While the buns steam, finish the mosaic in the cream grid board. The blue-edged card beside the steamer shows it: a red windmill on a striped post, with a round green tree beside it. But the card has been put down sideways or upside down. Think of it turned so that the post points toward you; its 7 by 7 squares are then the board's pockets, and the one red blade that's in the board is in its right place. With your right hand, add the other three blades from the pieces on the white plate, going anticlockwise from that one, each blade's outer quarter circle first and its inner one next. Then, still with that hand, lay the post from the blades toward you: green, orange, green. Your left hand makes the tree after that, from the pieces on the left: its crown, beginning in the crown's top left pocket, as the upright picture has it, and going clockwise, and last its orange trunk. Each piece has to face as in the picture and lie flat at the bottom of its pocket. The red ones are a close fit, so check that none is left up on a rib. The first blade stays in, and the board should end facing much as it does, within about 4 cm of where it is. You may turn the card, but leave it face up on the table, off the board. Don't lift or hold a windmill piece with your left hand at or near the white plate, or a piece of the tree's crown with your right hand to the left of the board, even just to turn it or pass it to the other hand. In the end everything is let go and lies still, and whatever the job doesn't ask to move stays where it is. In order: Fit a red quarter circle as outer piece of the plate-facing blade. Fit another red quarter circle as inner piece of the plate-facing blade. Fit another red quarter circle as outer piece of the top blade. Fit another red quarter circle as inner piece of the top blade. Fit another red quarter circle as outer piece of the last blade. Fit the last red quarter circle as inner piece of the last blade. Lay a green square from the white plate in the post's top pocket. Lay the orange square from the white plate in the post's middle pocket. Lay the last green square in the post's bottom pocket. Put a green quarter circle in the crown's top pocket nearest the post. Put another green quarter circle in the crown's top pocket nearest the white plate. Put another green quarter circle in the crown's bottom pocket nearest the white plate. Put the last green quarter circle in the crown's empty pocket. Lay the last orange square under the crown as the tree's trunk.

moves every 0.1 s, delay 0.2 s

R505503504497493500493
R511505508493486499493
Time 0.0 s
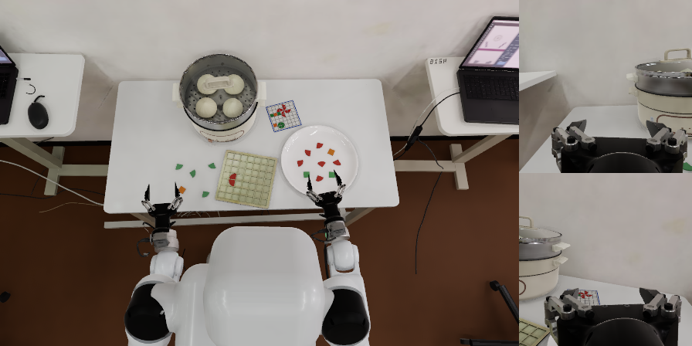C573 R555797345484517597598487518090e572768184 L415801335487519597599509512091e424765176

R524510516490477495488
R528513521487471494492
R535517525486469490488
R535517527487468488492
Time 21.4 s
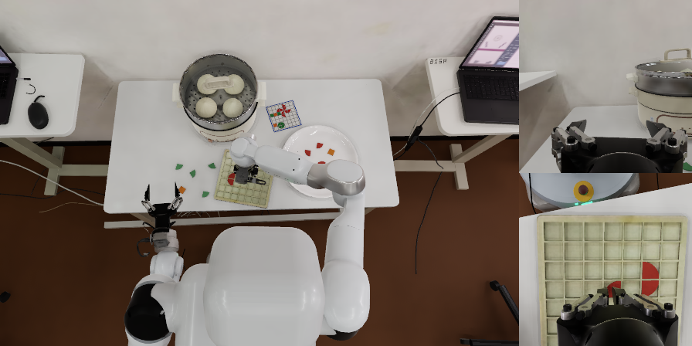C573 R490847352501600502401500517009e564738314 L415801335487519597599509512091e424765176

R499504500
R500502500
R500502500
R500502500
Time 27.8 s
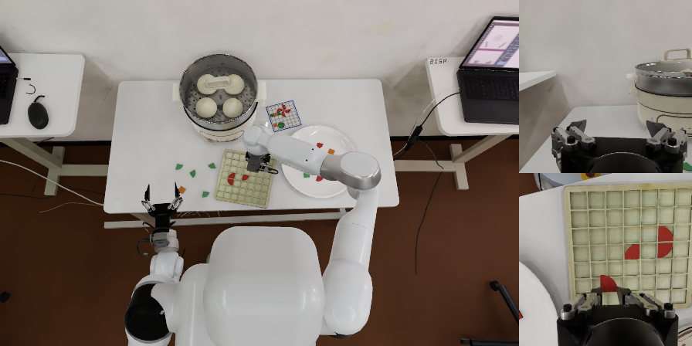C573 R499838361502600507402501521025e569728316 L415801335487519597599509512091e424765176

R469520488
R482519493
R494512498
R498504500
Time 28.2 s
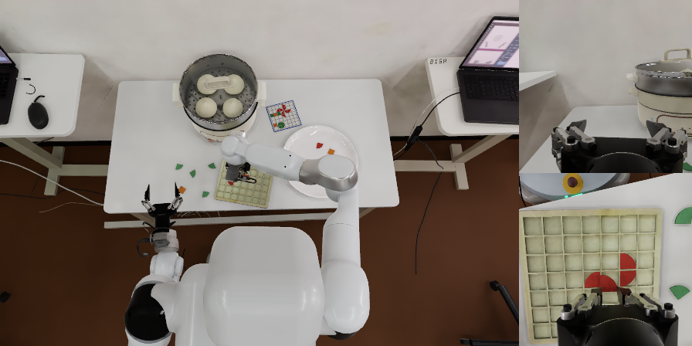C573 R483844355501600507402500519025e558735317 L415801335487519597599509512091e424765176

R498500502
R498500502
R498499501
hold
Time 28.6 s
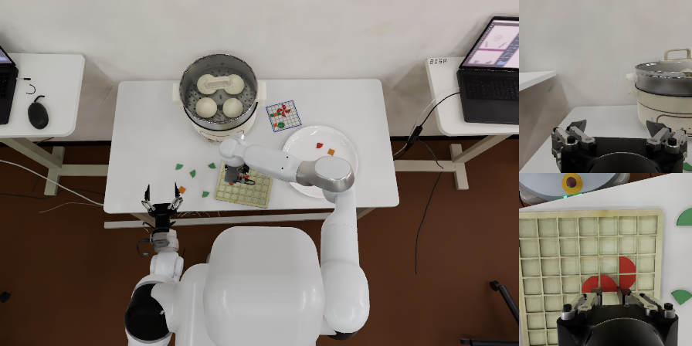C573 R482846355501600507402500520025e556736317 L415801335487519597599509512091e424765176

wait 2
R499502500500499500500
R499504500
R499503499
R500502499
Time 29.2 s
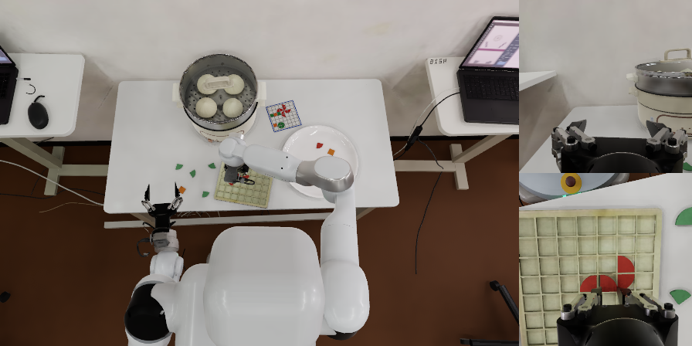C573 R482846355501600507402500519025e556736317 L415801335487519597599509512091e424765176

R501501500500499500514
R501501500500499500513
R502501500500500500510
hold
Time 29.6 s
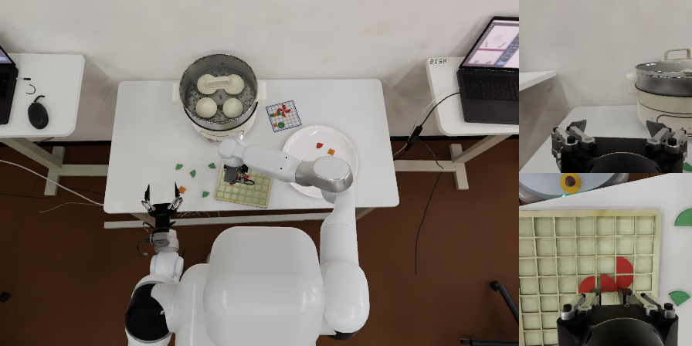C573 R481847355501600507402500518031e555737316 L415801335487519597599509512091e424765176

hold
hold
hold
R503500499
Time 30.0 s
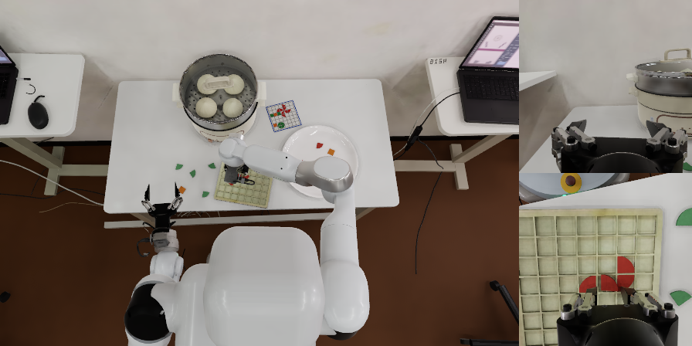C573 R482847355501600507402500518036e556737316 L415801335487519597599509512091e424765176

R506500498
R508501499
R507500500
R503499499
R499498499e500505498
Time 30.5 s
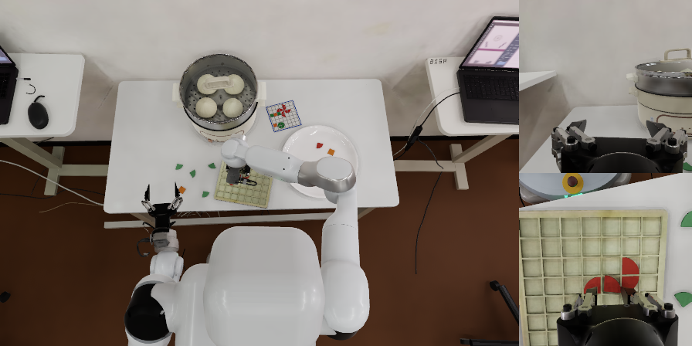C573 R483847355501600507402500518036e557737316 L415801335487519597599509512091e424765176

R497498493e501507497
R496500485
R504501482
R512502484
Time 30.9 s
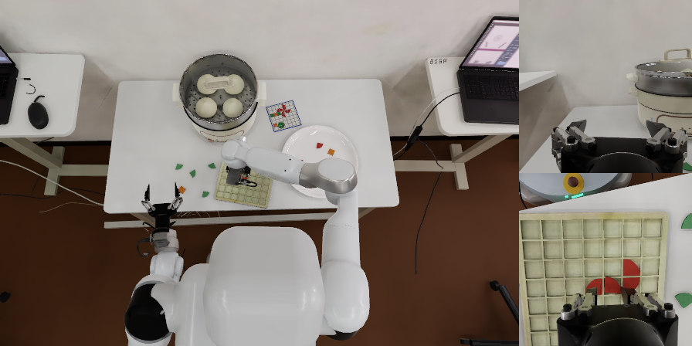C573 R483847353501600507402500519036e559738315 L415801335487519597599509512091e424765176

R513501494
R509500503
R504499507
R503499509
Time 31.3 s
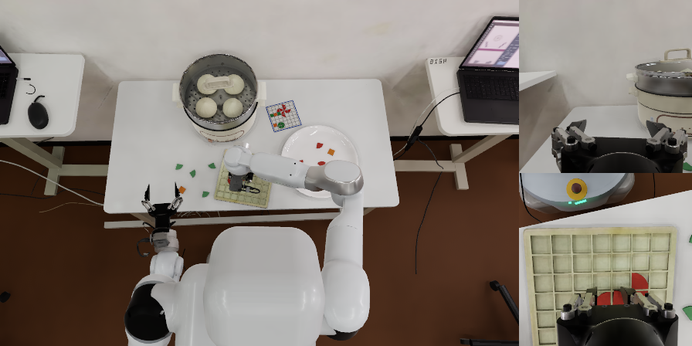C573 R486847348501600507402500518036e563739314 L415801335487519597599509512091e424765176

R502497507
R502495506
R496496507500500500480
R491497508500500500480
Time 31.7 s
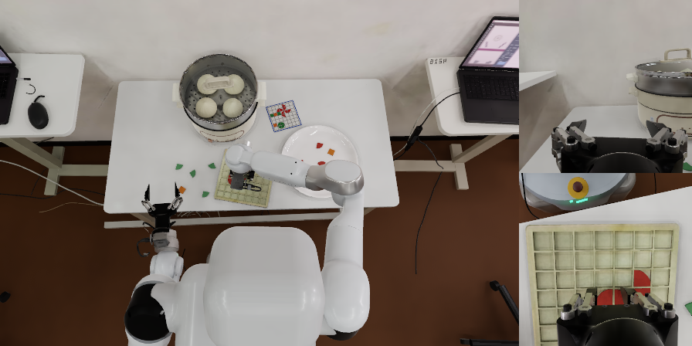C573 R487847350501600507402500518036e562738315 L415801335487519597599509512091e424765176

R488498507500500500485
R490498504500500500495
R493499504500500500492
R493500505500500500492
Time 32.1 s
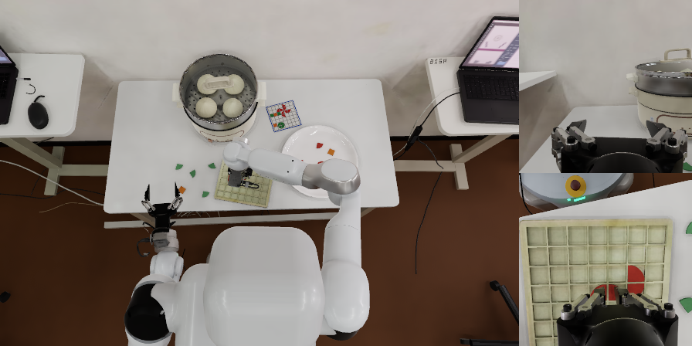C573 R485847352501600506402500518017e560738315 L415801335487519597599509512091e424765176

R493501505500500500495
R494503502
R496505500
R498504500
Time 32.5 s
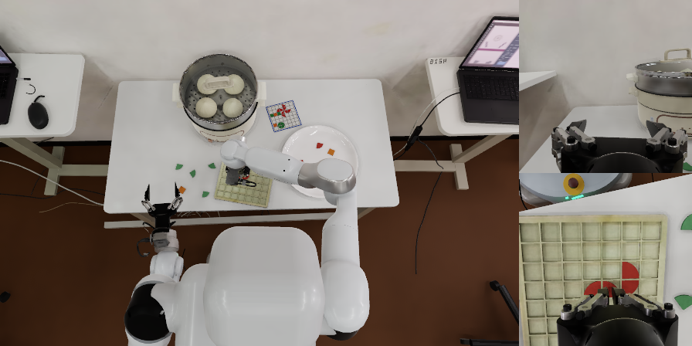C573 R483847353501600507402500518009e557738316 L415801335487519597599509512091e424765176

R499502500
hold
hold
hold
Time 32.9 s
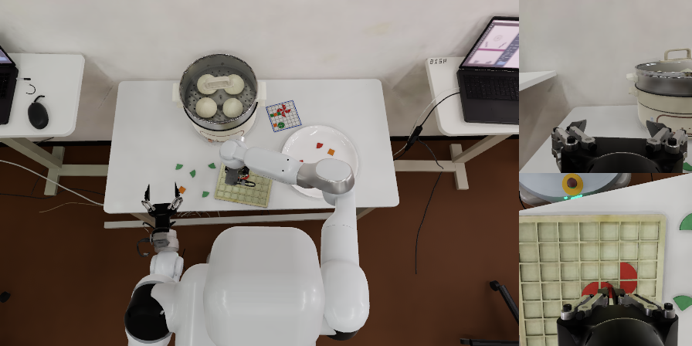C573 R482848354501600506402500518009e557738315 L415801335487519597599509512091e424765176

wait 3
R503491501501502500500
R508480503501504500500
R527473513502515499528
R545471524504526499528
R559480528504531499521
R563488529504533498506
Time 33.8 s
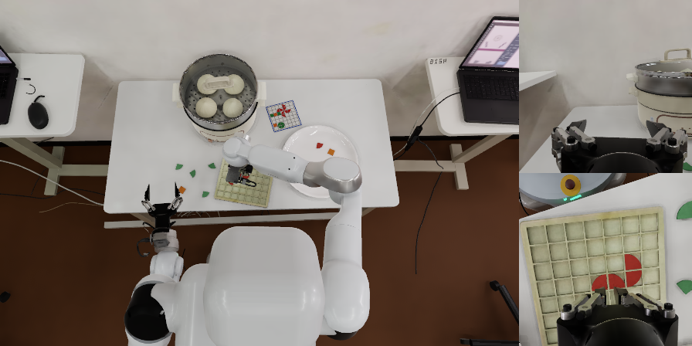C573 R488841355503600508406500533024e563736315 L415801335487519597599509512091e424765176

R565495528503534497500
R563497527503533497500
R564499527502534497500
R564500527502534497500
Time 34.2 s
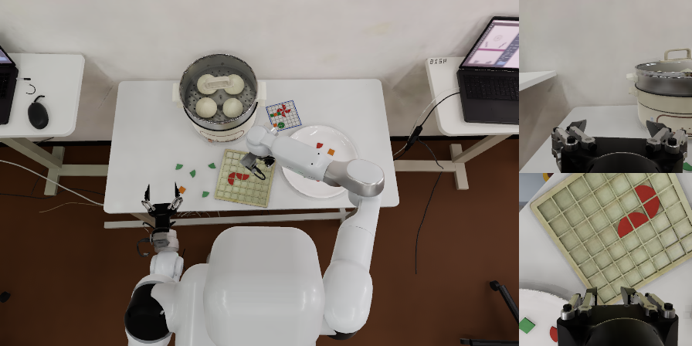C573 R512837366511599511430500572037e575734312 L415801335487519597599509512091e424765176

R564501527502534496500e509494498
R563501526501534496500e503494501
R563501529501534495500
R561502529501534496500
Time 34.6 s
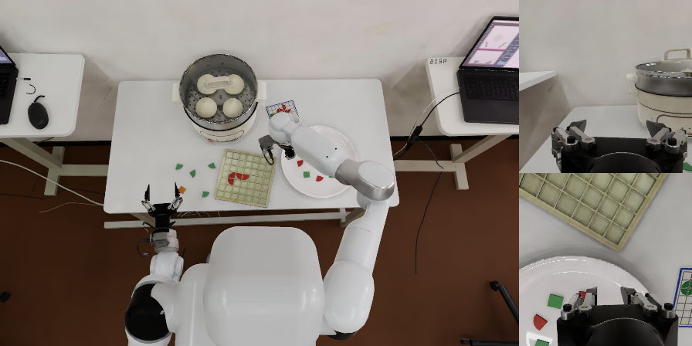C573 R536837375520598505472500596037e580734311 L415801335487519597599509512091e424765176

R550506524500528497500
R540510519499524497500
R523514511499516498500
R510516506500509500500
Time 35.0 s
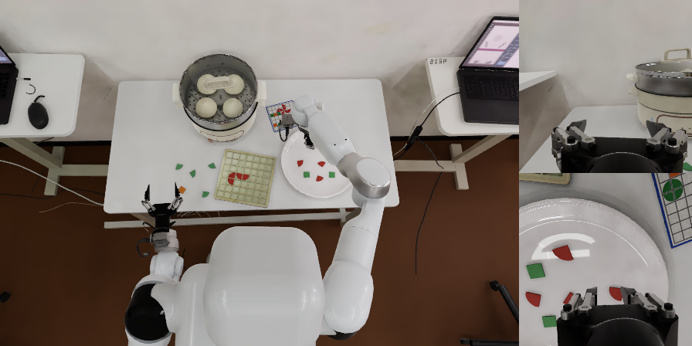C573 R559839386526596497514500599037e577734312 L415801335487519597599509512091e424765176

R500511502500503501500
R499504500
R497500501
R498500501
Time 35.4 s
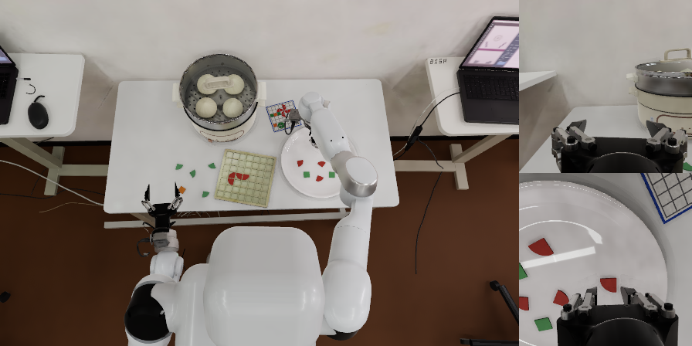C573 R564844388527596493526500597037e570737313 L415801335487519597599509512091e424765176

R498499500
R498499500
hold
R499504500500498500500
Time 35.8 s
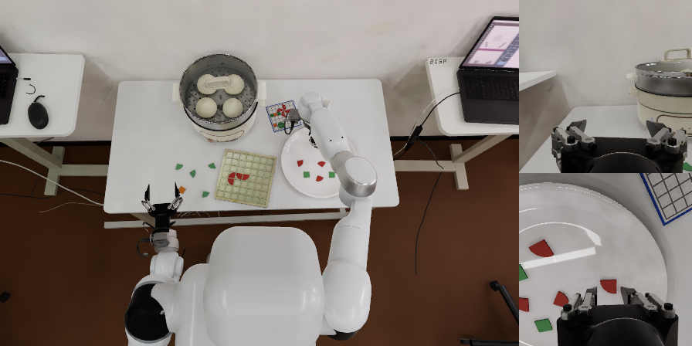C573 R564844388526596493526500597037e569737313 L415801335487519597599509512091e424765176

R497509500500495500500
R498510499500496500500
R499509498
R501505499500500499494
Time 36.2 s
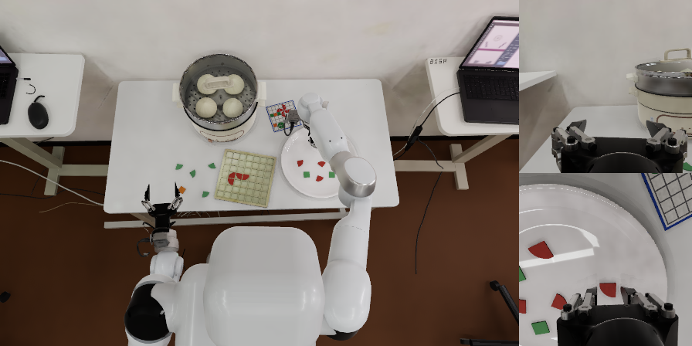C573 R563845388526596494522500598037e569738313 L415801335487519597599509512091e424765176

R500504499499500499494
R499502500500500500484
R500501499500500500487
R500501499500500500491
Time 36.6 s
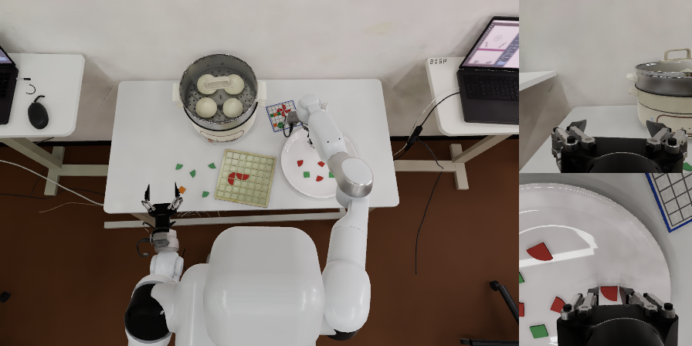C573 R563847388526596494522500598031e567739313 L415801335487519597599509512091e424765176

R501501499500500500495
R501501499500500500495
R501501499500500500495
R501501499500500500505
hold
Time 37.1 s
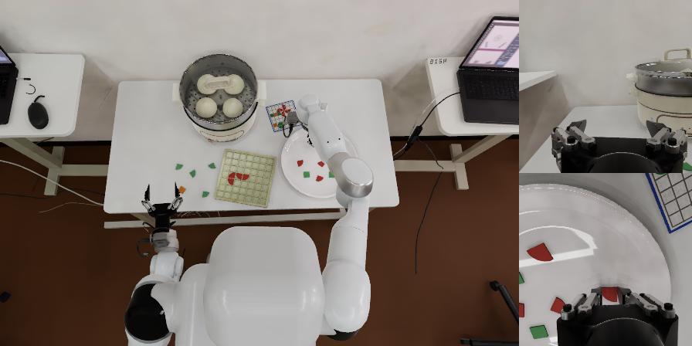C573 R563847388526596494522500598025e568739313 L415801335487519597599509512091e424765176

hold
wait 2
R496490499500498500500
R492480497500495500500
R474474495500484500500
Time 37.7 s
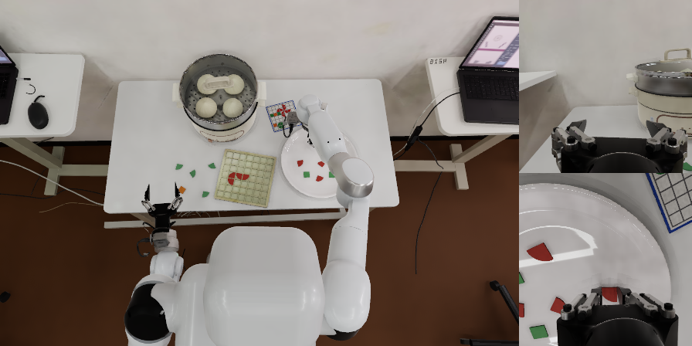C573 R562847388526596494521500598025e569738313 L415801335487519597599509512091e424765176

R459473492501475500500
R445481486500468500500
R442487484500466500500
R440492484500466500500
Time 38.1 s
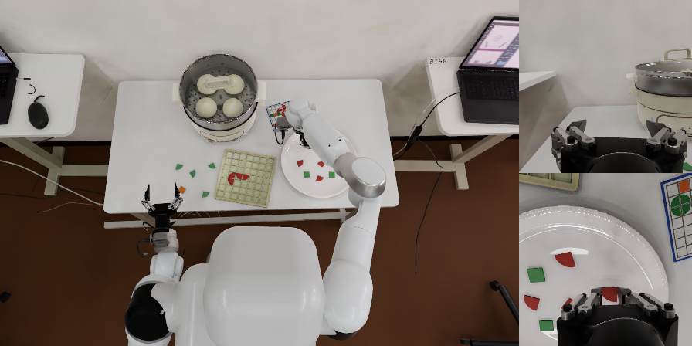C573 R551839384527596501497500600025e575734312 L415801335487519597599509512091e424765176

R439494484501466500500
R437496484501465500500
R436497483500465500500
R436497483501466500500
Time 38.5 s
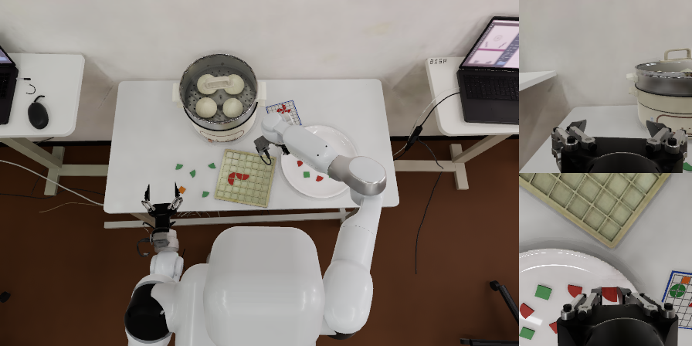C573 R529837377524596513451501587025e574732314 L415801335487519597599509512091e424765176

R436498484501466500500e478491510
R437501483500466500500e475493509
R439503485501466500500
R449509486501472500500
